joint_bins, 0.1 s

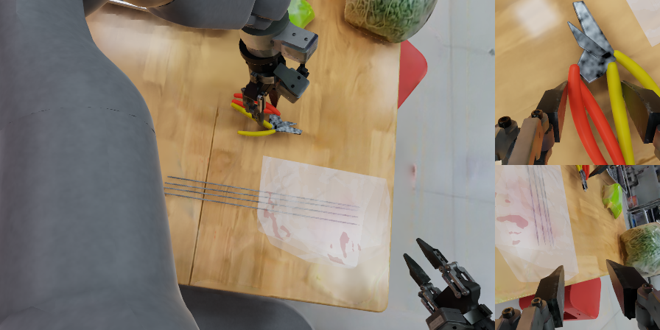R joints -95 10 -20 113 -25 -10 44, 239 -243 114, 76 45 -47, 54 -3 84, 42. L joints -19 -74 99 -62 -41 -6 45, 464 33 33, -19 -36 -91, -89 45 1, 47. Camera 103 228 848, 29 -20 -94, 14 -96 25

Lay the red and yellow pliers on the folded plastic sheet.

128 128 128 128 128 128 128 123 125 129 127 117 127 136 124 6
